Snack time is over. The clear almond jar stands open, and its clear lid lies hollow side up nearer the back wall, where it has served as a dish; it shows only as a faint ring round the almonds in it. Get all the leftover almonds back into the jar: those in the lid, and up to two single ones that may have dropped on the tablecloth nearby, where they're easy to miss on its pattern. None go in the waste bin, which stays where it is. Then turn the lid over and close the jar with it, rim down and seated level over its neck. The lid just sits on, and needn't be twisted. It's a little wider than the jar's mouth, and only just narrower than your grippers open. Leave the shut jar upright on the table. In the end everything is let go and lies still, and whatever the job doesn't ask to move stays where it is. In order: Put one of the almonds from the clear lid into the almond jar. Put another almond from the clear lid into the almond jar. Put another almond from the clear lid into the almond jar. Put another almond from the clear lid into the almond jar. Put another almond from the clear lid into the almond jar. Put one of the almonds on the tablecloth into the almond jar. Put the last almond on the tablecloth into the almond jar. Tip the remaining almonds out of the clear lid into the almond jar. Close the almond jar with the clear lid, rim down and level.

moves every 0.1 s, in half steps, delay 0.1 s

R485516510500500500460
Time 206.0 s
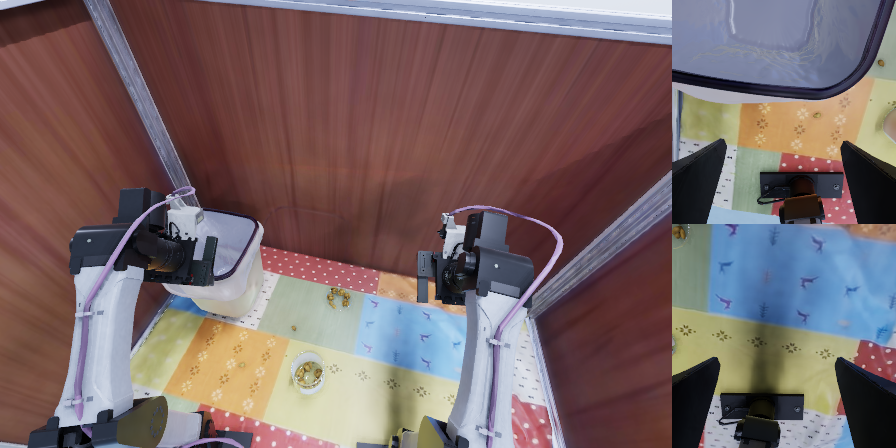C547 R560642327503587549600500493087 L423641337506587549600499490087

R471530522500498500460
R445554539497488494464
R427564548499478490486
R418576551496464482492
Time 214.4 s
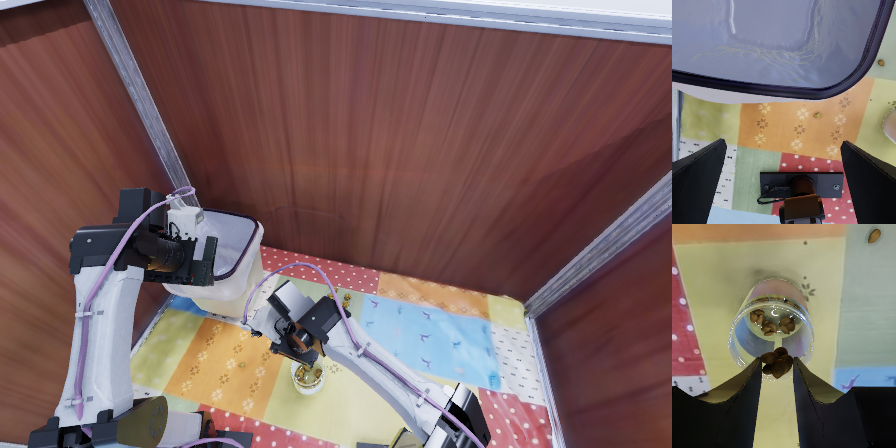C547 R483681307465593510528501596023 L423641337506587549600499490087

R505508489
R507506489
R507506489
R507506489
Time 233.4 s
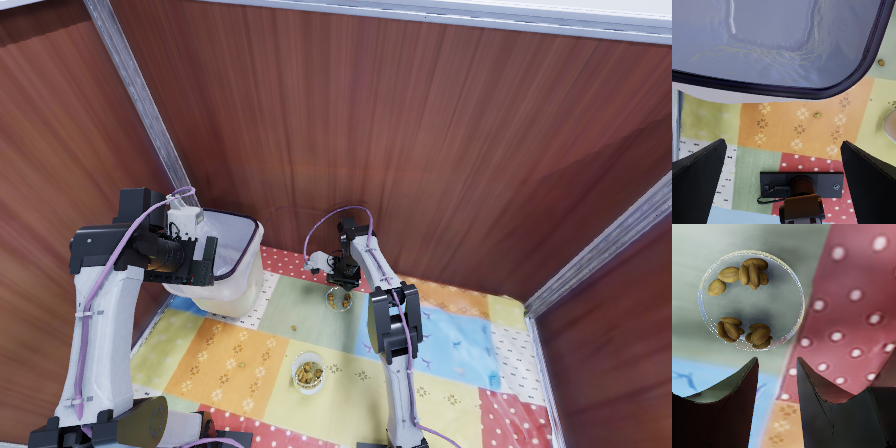C547 R513706369472596501503500600028 L423641337506587549600499490087

R484514482494548499500
R482512482496546499500
R484518482498534500500
R487522479498522500500
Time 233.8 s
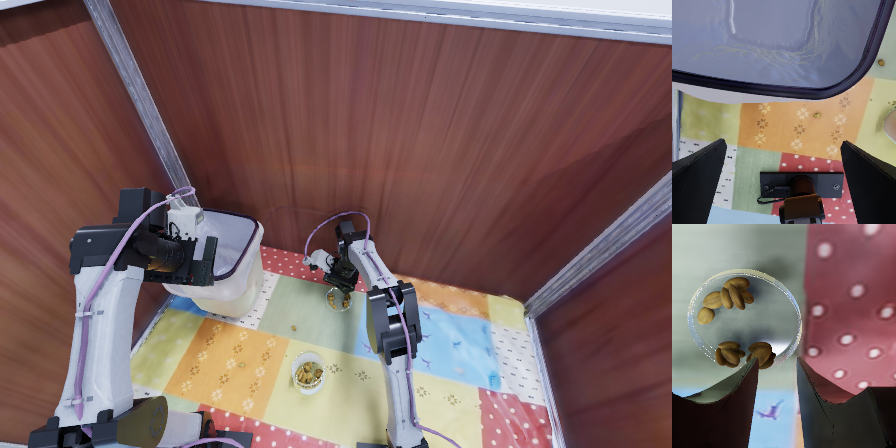C547 R512711369474596506527501596028 L423641337506587549600499490087

R489516479498512498500
R493522479496506499500
R497522478
R501522476496502497500
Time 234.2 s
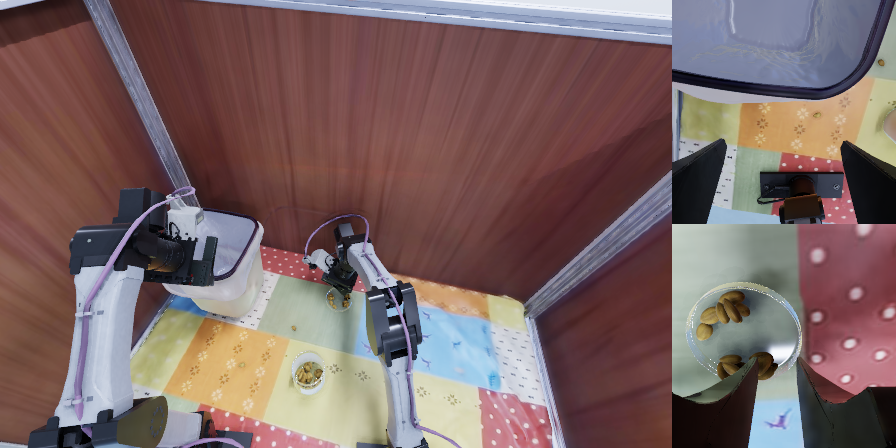C547 R511712369473596509531500595028 L423641337506587549600499490087

R507516475496500497500
R509508479
R509508479
R509508477
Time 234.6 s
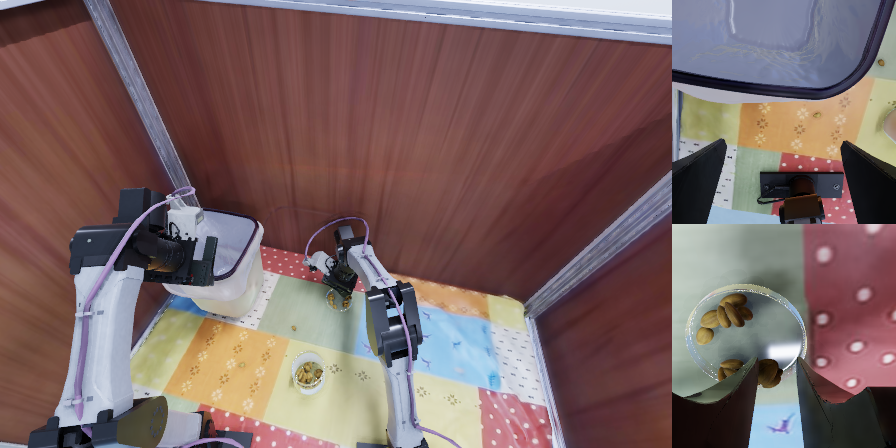C547 R511713368473596508531500595028 L423641337506587549600499490087

R509508477
R509508477
R509508477
R509508477494502499500
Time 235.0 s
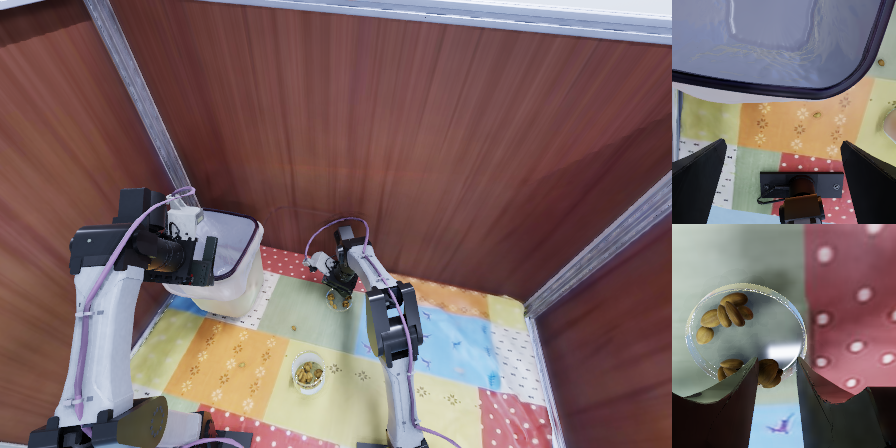C547 R511713368473596509531500595028 L423641337506587549600499490087

R509508477494502499500
R509508477494502499500
R508506483
R501496496
R500490502
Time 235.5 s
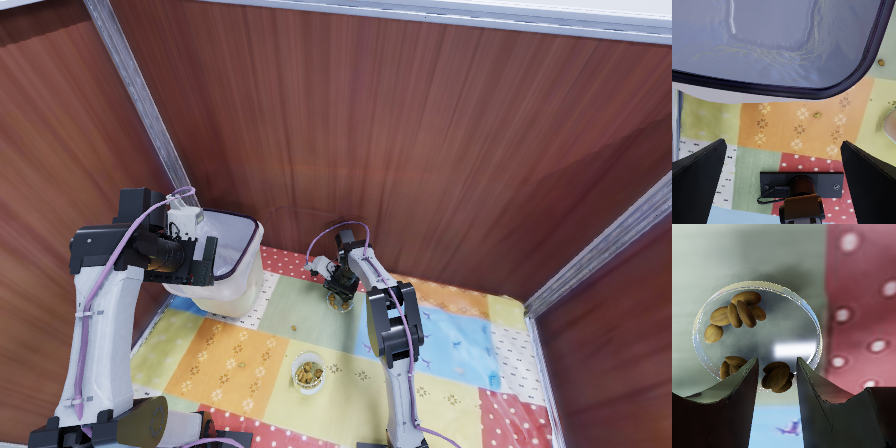C547 R512716365474596505531503595028 L423641337506587549600499490087

R500490502
R498490502
R498490502
R498490502
R498492502
R498492502
R500492502
R500494502
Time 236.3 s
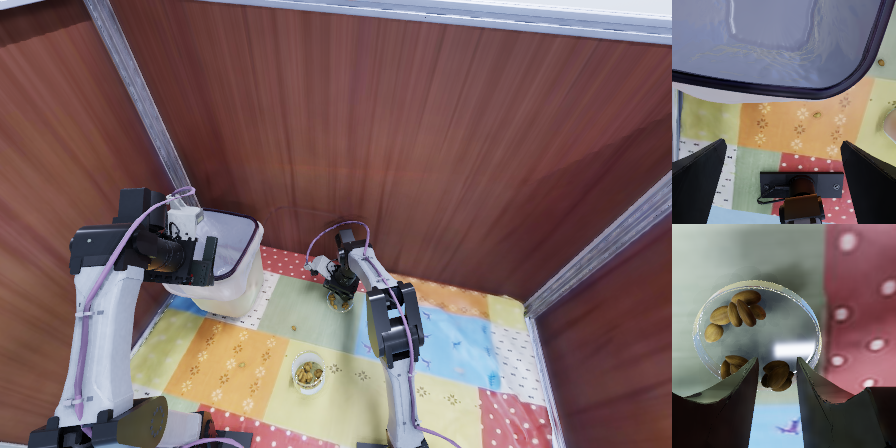C547 R512715365474596506531503595028 L423641337506587549600499490087

hold
hold
hold
R500498502502500500472
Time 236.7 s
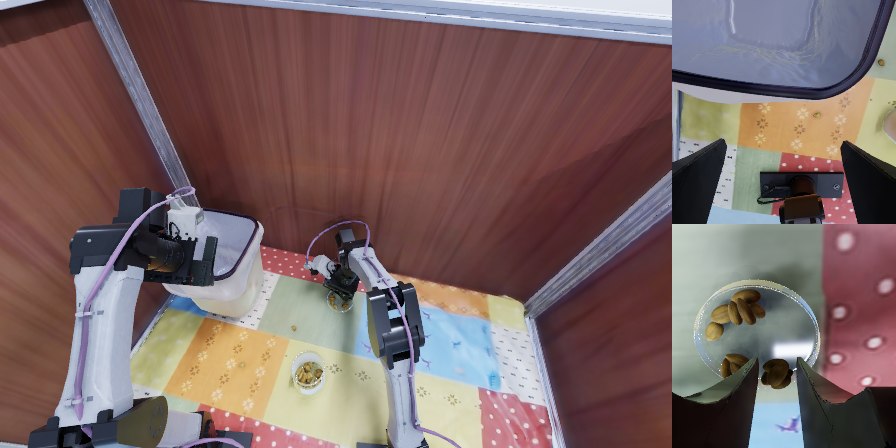C547 R512714366474596506531502595028 L423641337506587549600499490087

R500498502502500500472
R500500500500500500483
R500500500500500500483
R500500500500500500483
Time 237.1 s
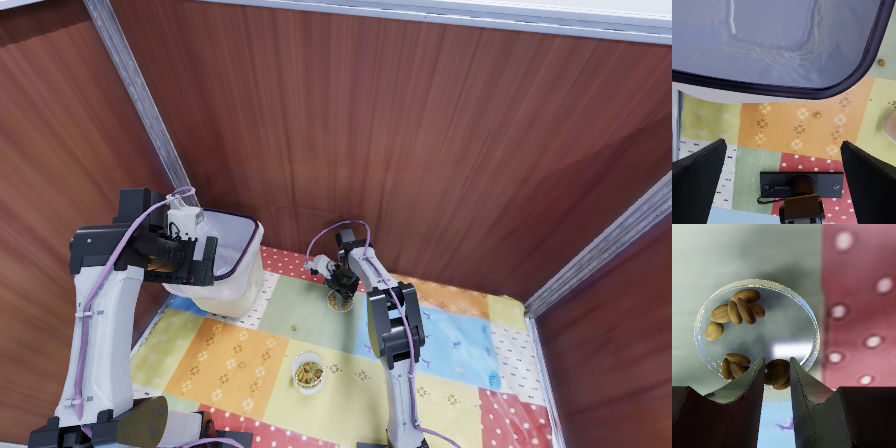C547 R512714366474596507531502595018 L423641337506587549600499490087

hold
R498494498
R494488499
R490474499
R482460502
R471430494506498501490
R461408483508498503490
R445392449511498505490
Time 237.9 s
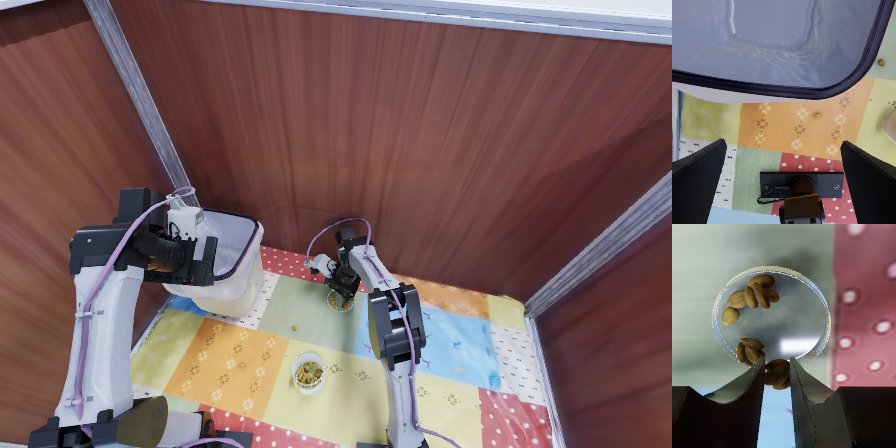C547 R513709362475597503533505594018 L423641337506587549600499490087

R430388422511496509490
R427402386507498509490
R430424366501500508490
R431446356497500506490
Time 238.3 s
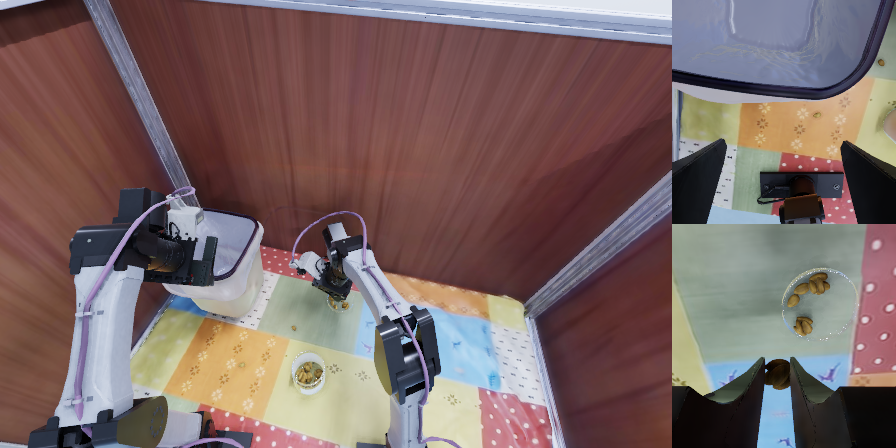C547 R503689349471595511531498595018 L423641337506587549600499490087

R433456353495502507490
R434470351495504507490
R436480351495506505490
R445506370494506503490
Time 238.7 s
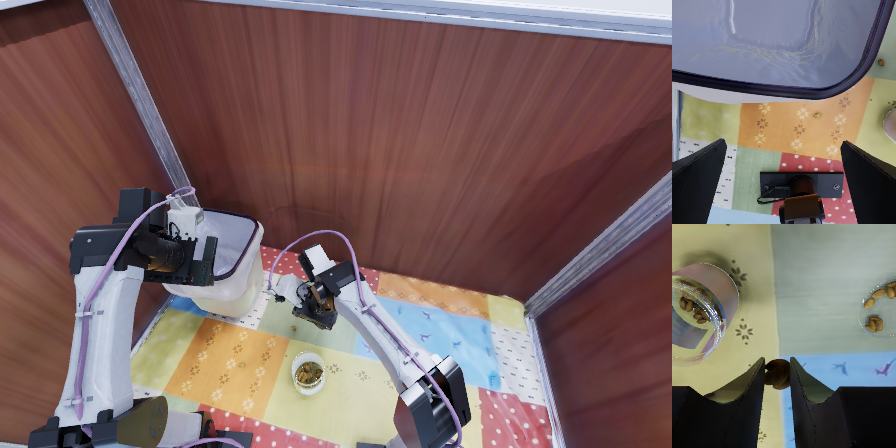C547 R492679324467594511528499596018 L423641337506587549600499490087

R452526393496508502490
R471560433496510499490
R482582458496508497490
R493592481495506495490
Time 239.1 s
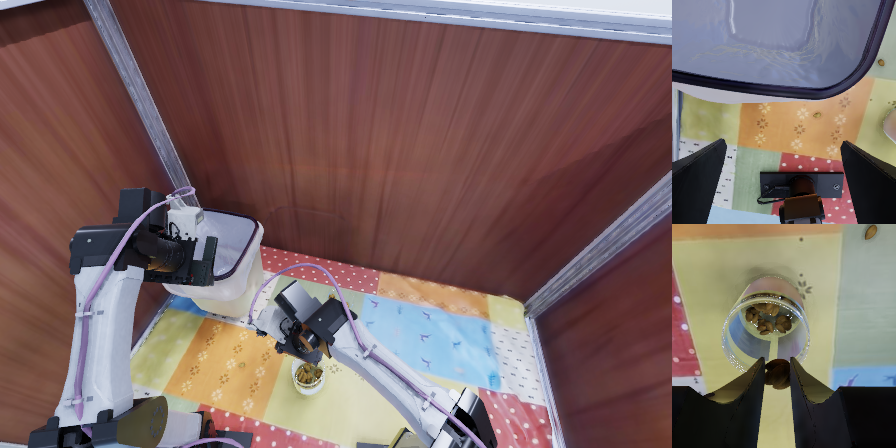C547 R485683308463592511529500596018 L423641337506587549600499490087

R498588486495502495490
R499570490
R497558490
R495540493
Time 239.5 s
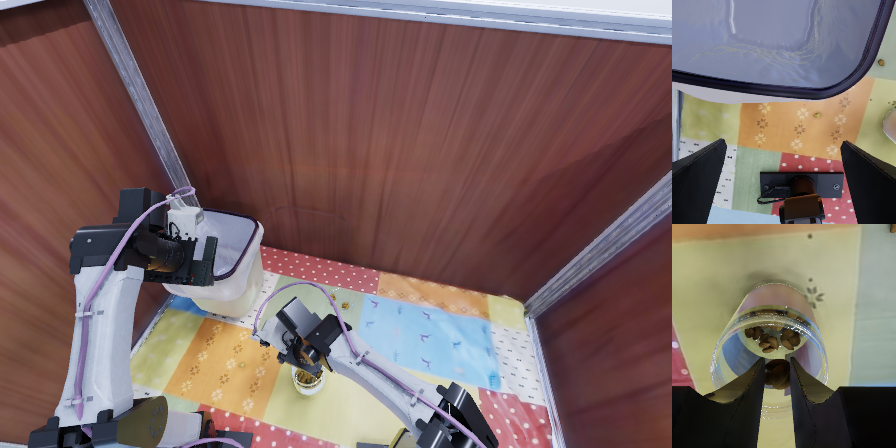C547 R485694306464593512532500595018 L423641337506587549600499490087

R495526495
R495522495
R493520495
R493520495
R493520495
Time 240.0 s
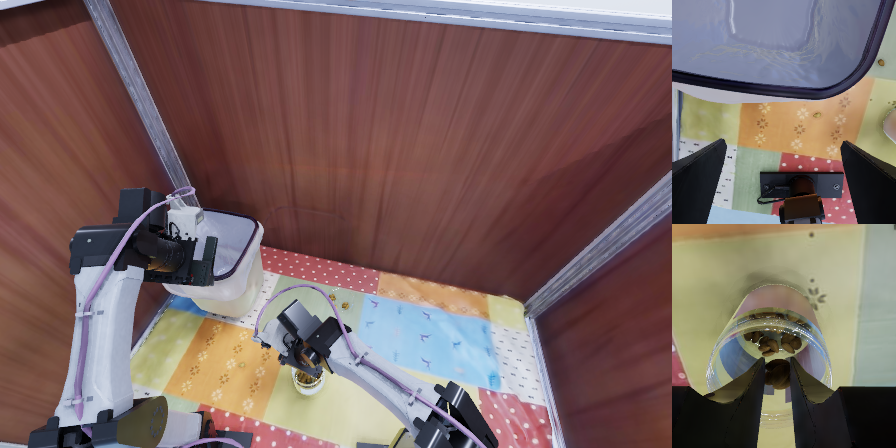C547 R485696306464593512532500595018 L423641337506587549600499490087

R497520494
R499516496
R500508498
hold
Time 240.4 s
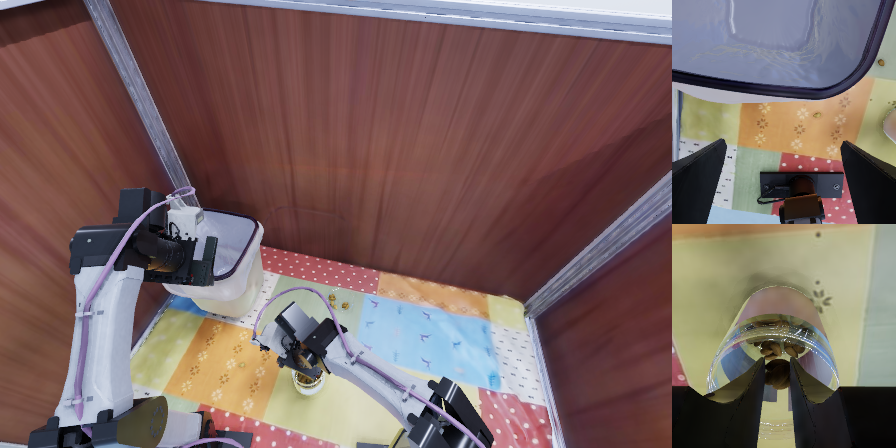C547 R485698306466593510531501595018 L423641337506587549600499490087

hold
hold
R500500500500500500514
R500500500500500500512
R500500500500500500511
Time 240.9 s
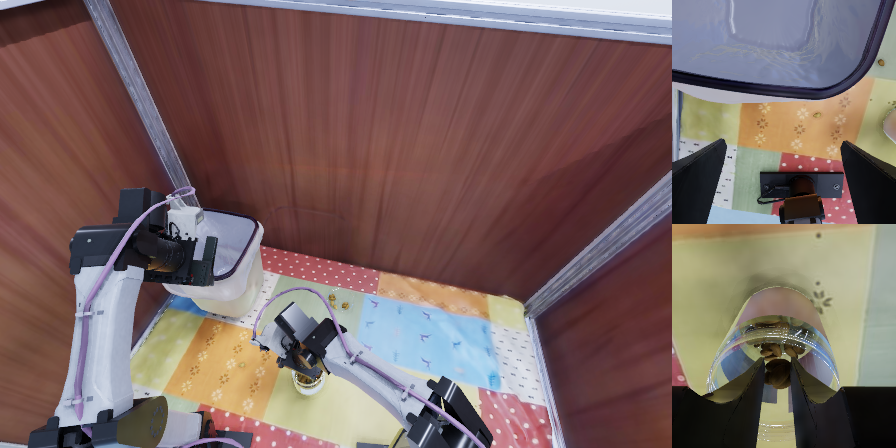C547 R485698306466593510530501595024 L423641337506587549600499490087

hold
hold
hold
R500494500
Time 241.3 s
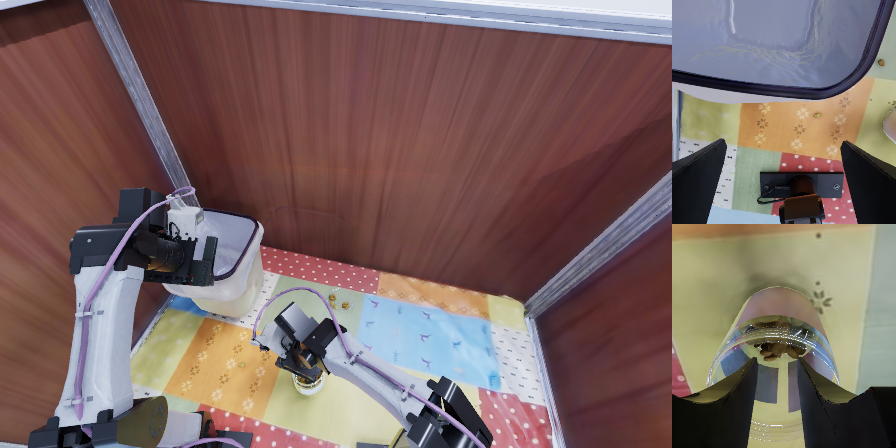C547 R485698306466593510530501595029 L423641337506587549600499490087

R500488500
R500470500
R498452500
R493424511
R486404520507502507500
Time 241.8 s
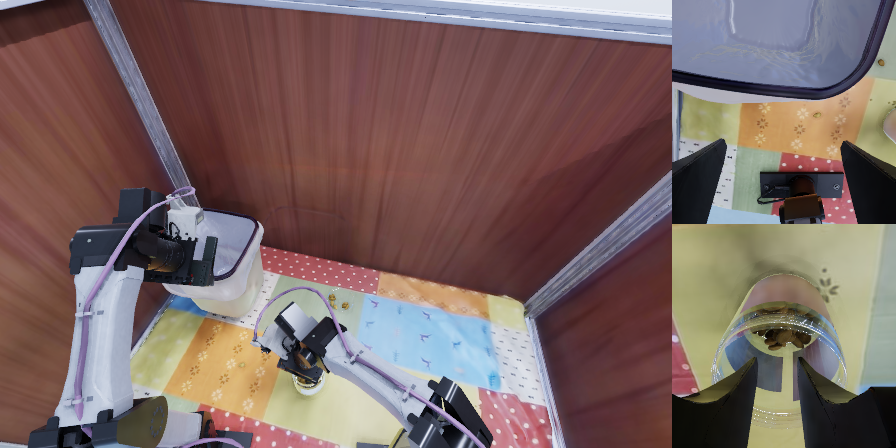C547 R487696304469595507531503595029 L423641337506587549600499490087

R502412544507508507500
R515426567507512505500
R539450602504518501500
R554468624504520499500
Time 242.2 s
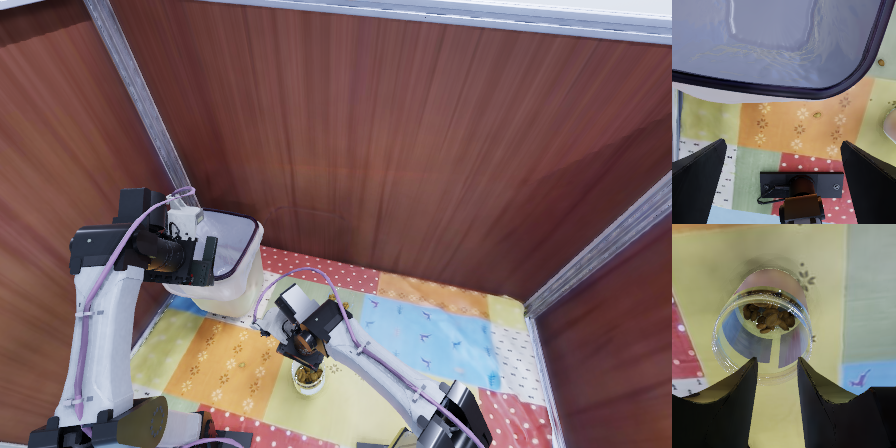C547 R488686310469595510536502593029 L423641337506587549600499490087

R564486637502524498500
R566496639502526498500
R566508639500528498500
R568516636500528498500
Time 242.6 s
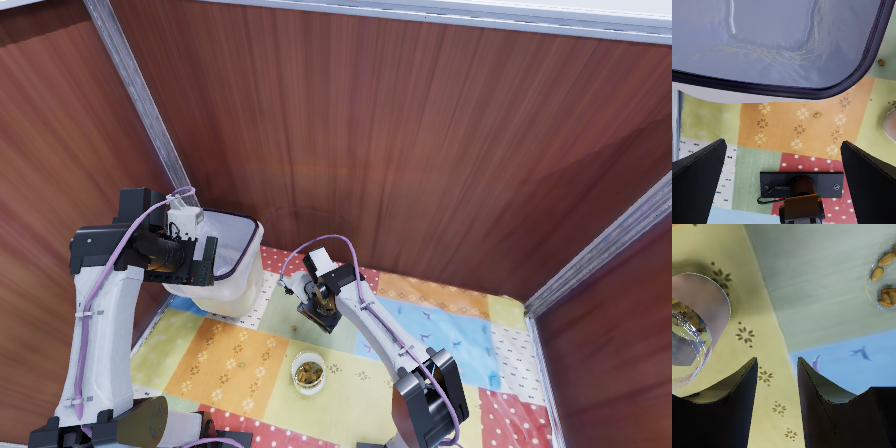C547 R499687332475596514552501585029 L423641337506587549600499490087

R565528627500526498500
R562536619502524498500
R549540597502518498500
R539540582506514497500
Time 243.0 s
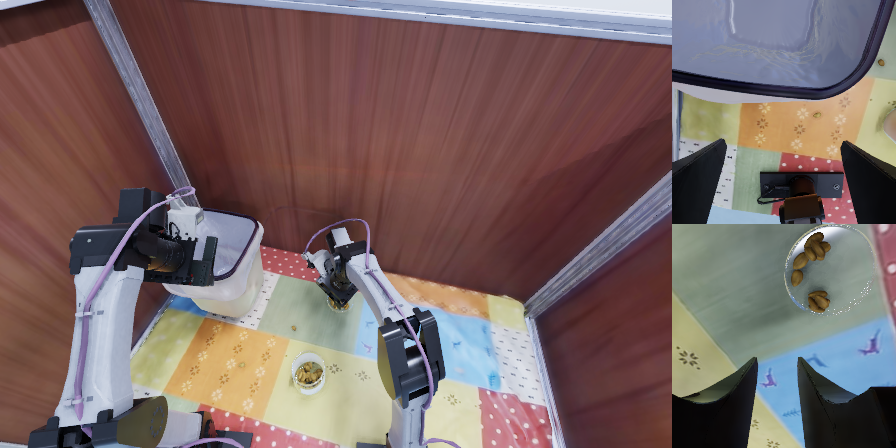C547 R509696351479597514566503575029 L423641337506587549600499490087

R525532555506508499500
R517522538506506501500
R512506527506504501500
R512498517
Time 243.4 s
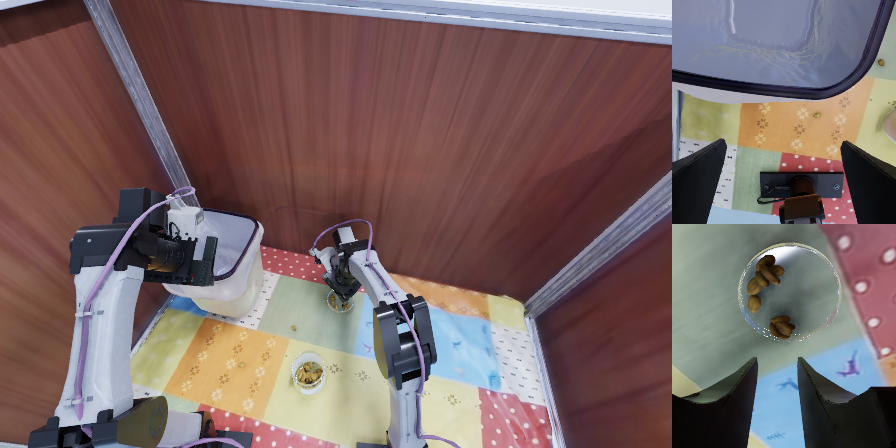C547 R512703358481597516569502572029 L423641337506587549600499490087

R511498511
R511498511
R511498511
R511498509
R509496509
R505496507
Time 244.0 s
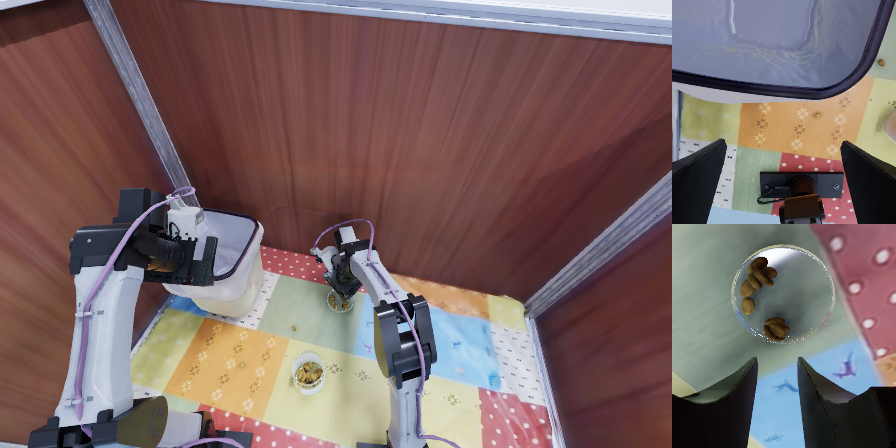C547 R513703359481597517570501571029 L423641337506587549600499490087

R501494508
R499494506
R499494506
R501494506
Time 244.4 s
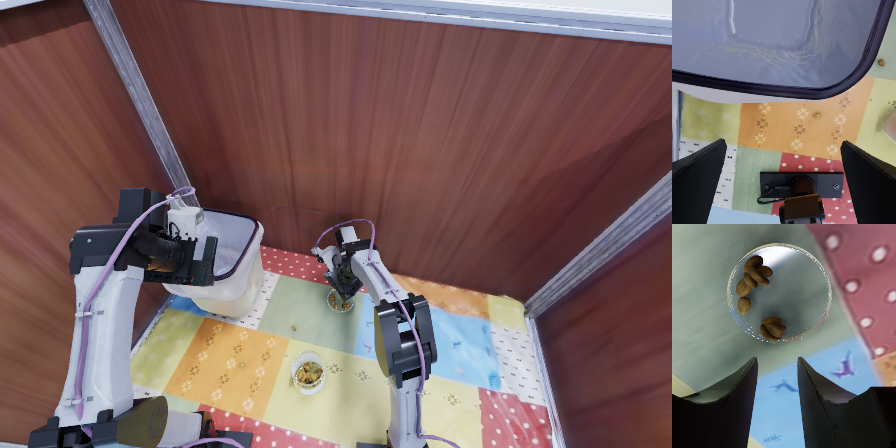C547 R513703359481597517570501571029 L423641337506587549600499490087

R501494504
R500496502
hold
hold
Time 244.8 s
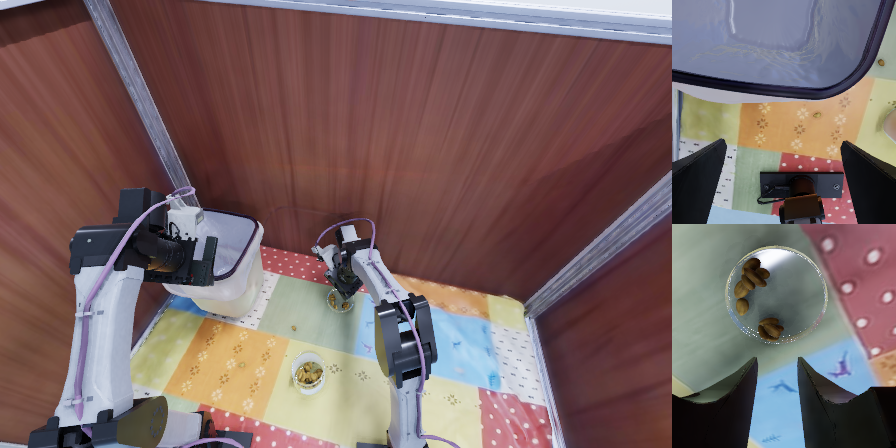C547 R514703360481597517570501571029 L423641337506587549600499490087

hold
R494518499500508500500
R488538498500514500500
R489556489496516501500
R492574473490516497500
R496570468488510498500
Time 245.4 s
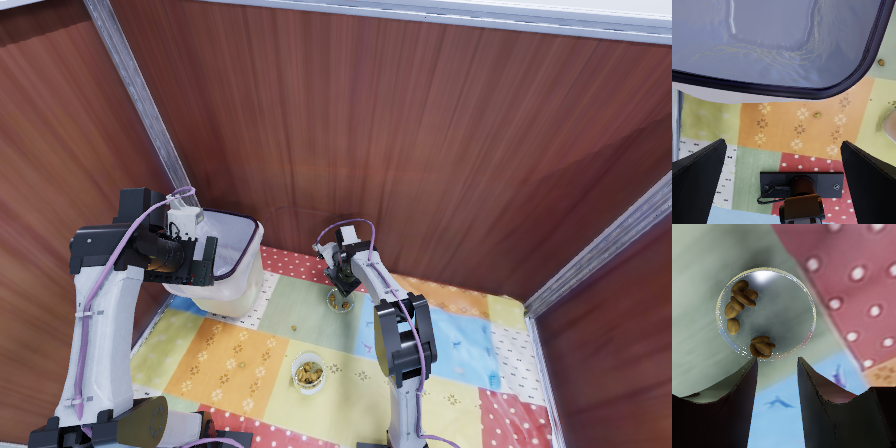C547 R513706363480595523573498568029 L423641337506587549600499490087

R496558468488506498500
R494538472490504497500
R493528475492502499500
R493524475492502499500
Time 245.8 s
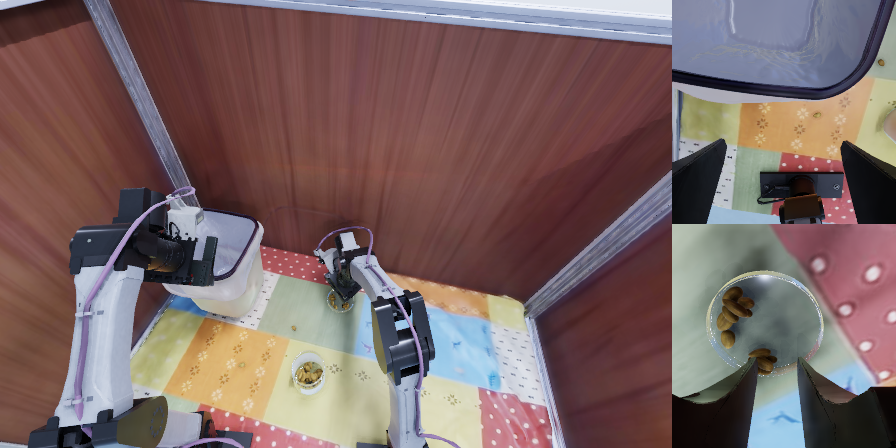C547 R513711362482596522575499566029 L423641337506587549600499490087

R493524475492502499500
R493522475492502499500
R493522475492502499500
R495520476492502497500
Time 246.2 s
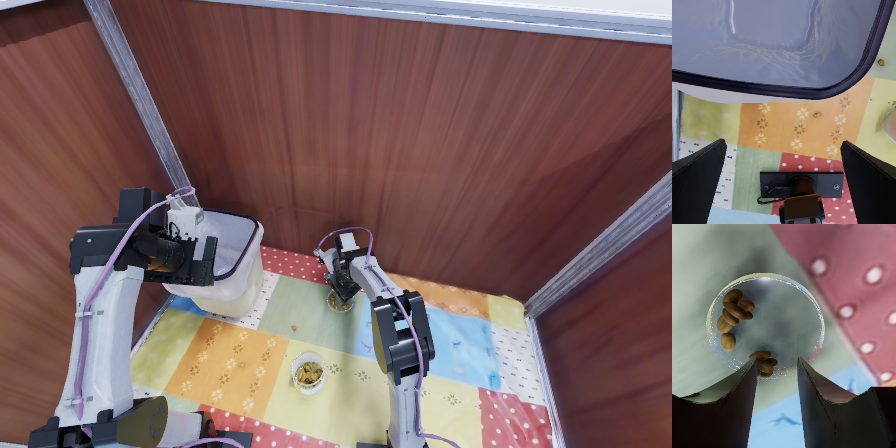C547 R513712362481596523576499565029 L423641337506587549600499490087

R499518478492500497500
R502514482494500497500
R501506492
hold
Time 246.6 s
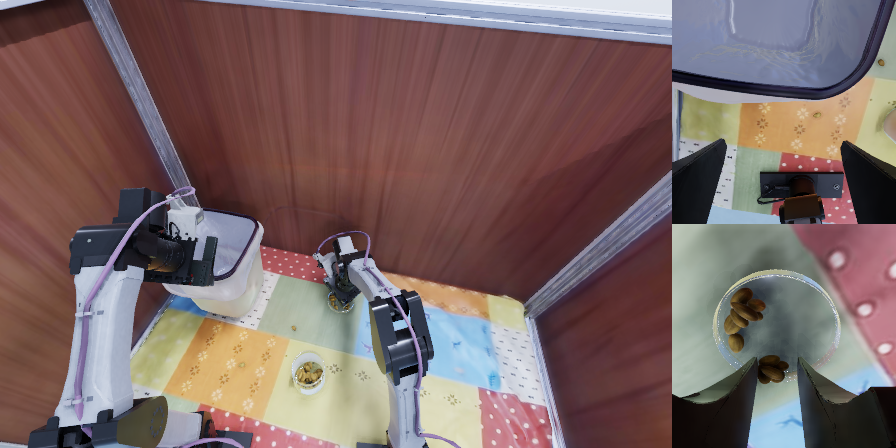C547 R512714360482596520576501565029 L423641337506587549600499490087

hold
hold
hold
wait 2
R498498500500500502470
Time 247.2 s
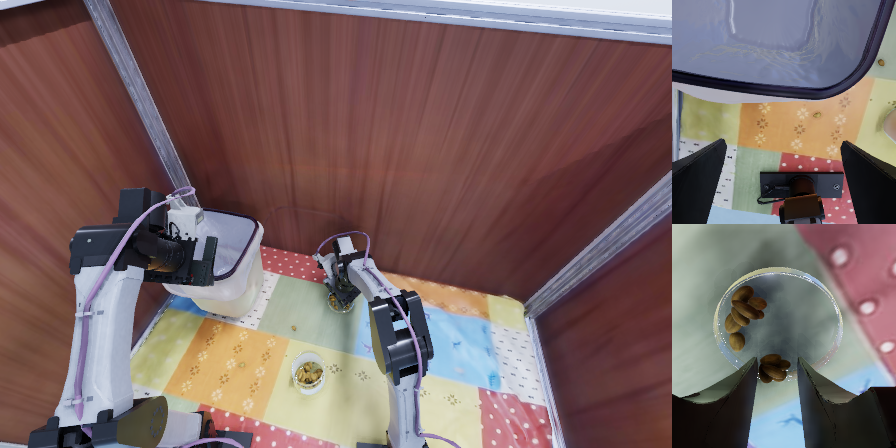C547 R512714359483597519576500565029 L423641337506587549600499490087

R498498500500500502470
R498498500500500502478
R500498500500500500478
R500498502500500500478
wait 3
R499492504
R497486504
R493472511
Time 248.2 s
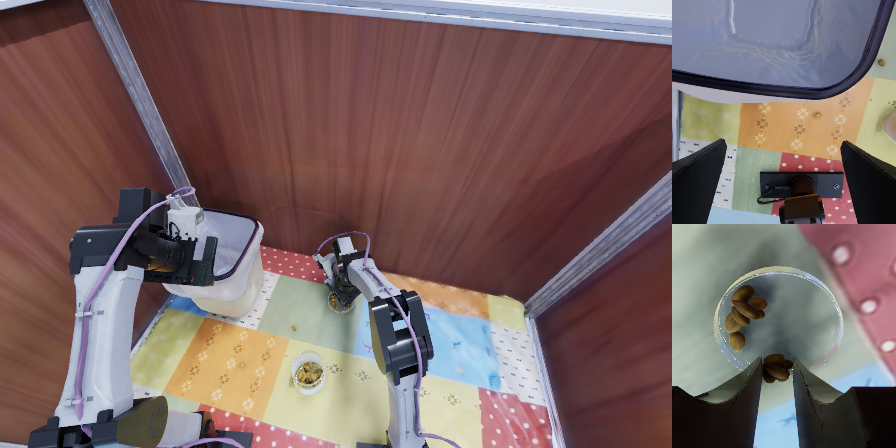C547 R513714359483597518576501565022 L423641337506587549600499490087

R488458520
R480434515508500503490
R474420499508500503490
R461404463511500505490
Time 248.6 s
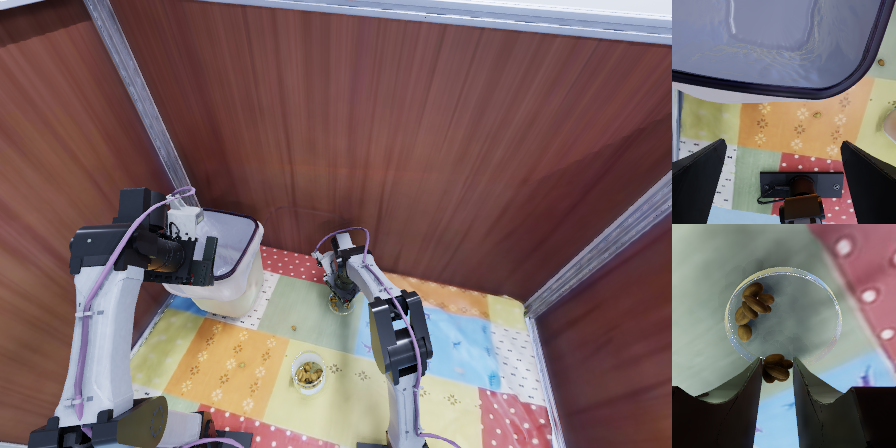C547 R512710357484598515576503565022 L423641337506587549600499490087

R448378440517500508490
R440366411521500509490
R441378389519502510490
R443406372513504508490
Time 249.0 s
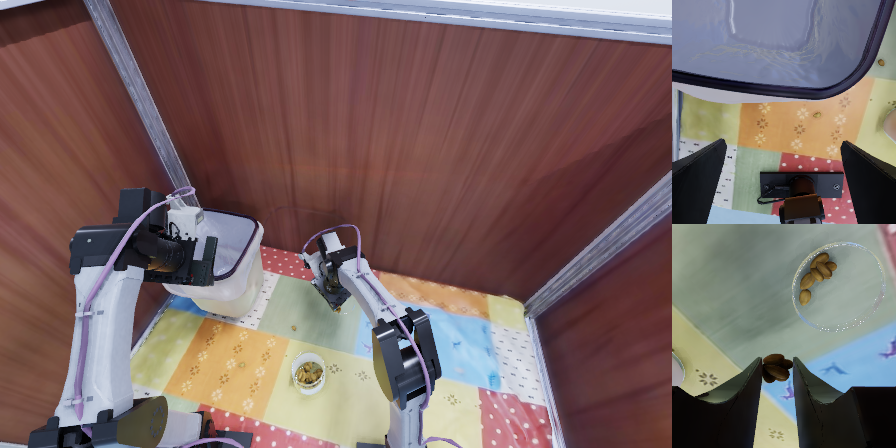C547 R502695346481596518574502568022 L423641337506587549600499490087

R446424366509506507490
R448440365509506507490
R449450367511508507490
R461478386509510507490
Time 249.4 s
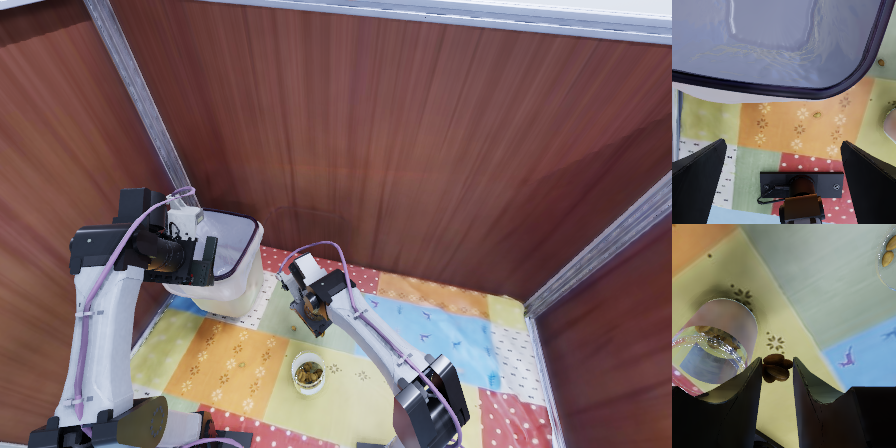C547 R491684323478595521571501570022 L423641337506587549600499490087

R470500405507512505490
R487534445507514505490
R492554473509512505490
R505560489506510503490
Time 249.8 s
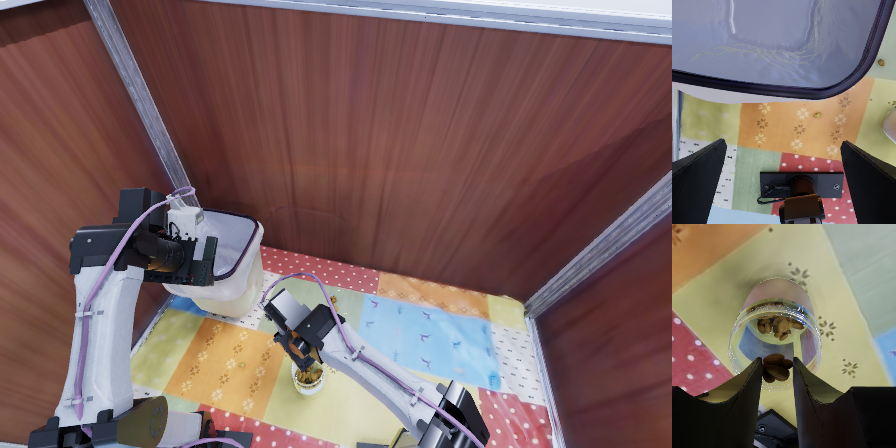C547 R485687308477594523572501570022 L423641337506587549600499490087

R507558495504506501490
R504542501506504503490
R504532501506504503490
R504516501504502503490
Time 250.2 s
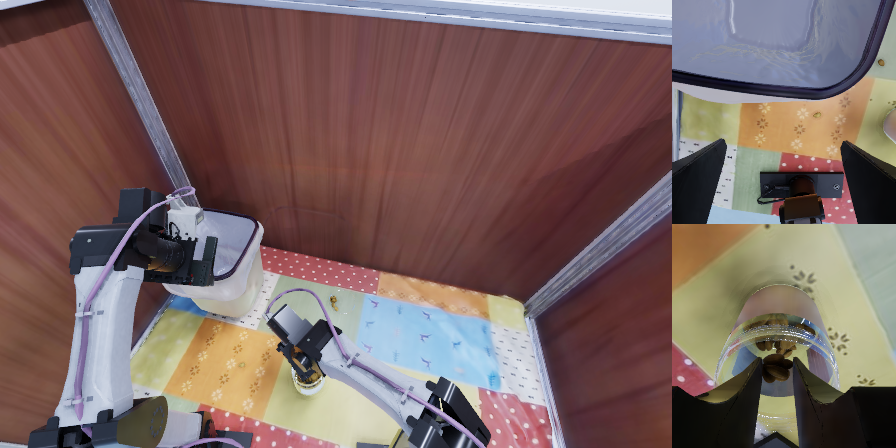C547 R485697306477594524573500568022 L423641337506587549600499490087

R504504501
R501496504
R499494504504502503490
R499494504504502503490
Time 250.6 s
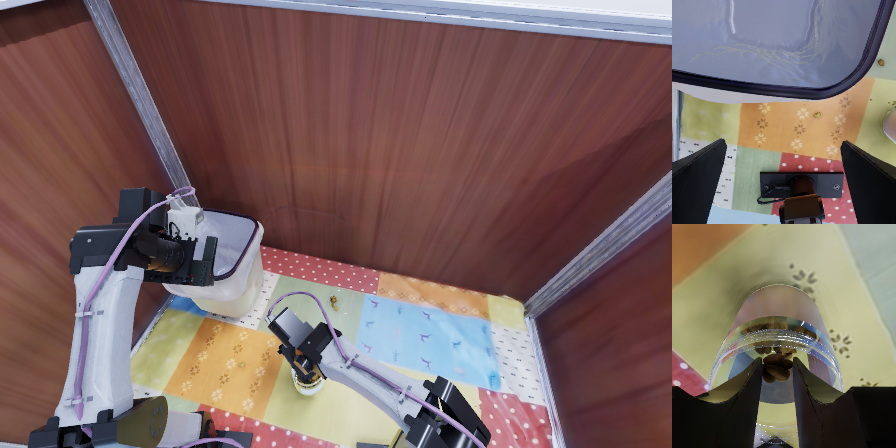C547 R485699306477594524574500568022 L423641337506587549600499490087

R501494504
R502494504
R500494502
R500494502
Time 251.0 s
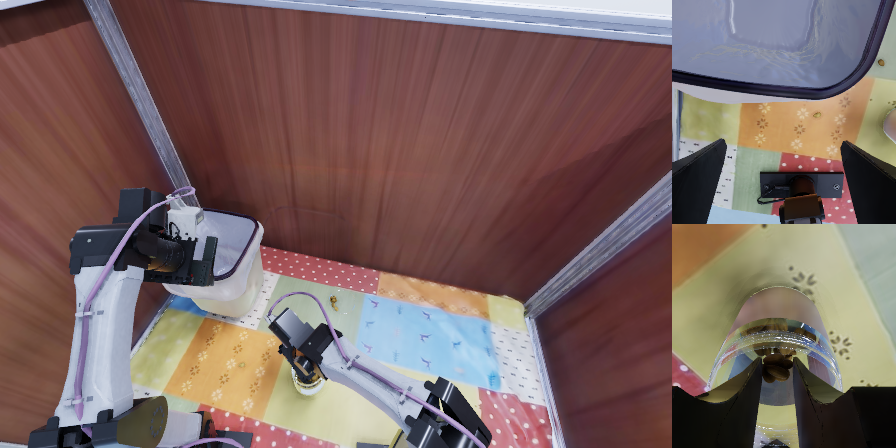C547 R486699306477594525574500567022 L423641337506587549600499490087

hold
hold
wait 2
R500500500500500500514
R500500500500500500511
